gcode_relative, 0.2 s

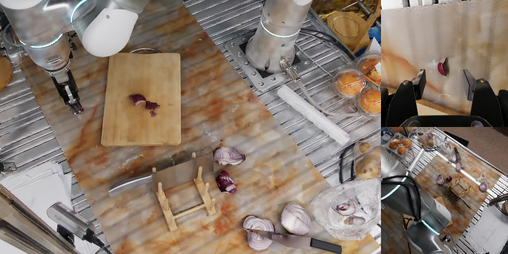R 644 -90 46, 1 0 -100, -3 -100 0, 51. Camera 642 543 999, -25 -38 -89, -88 48 4

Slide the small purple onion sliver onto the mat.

G91 G1 X0.2 Y0.2 Z-9.8 A0.0 B0.0 C0.0 S50.9
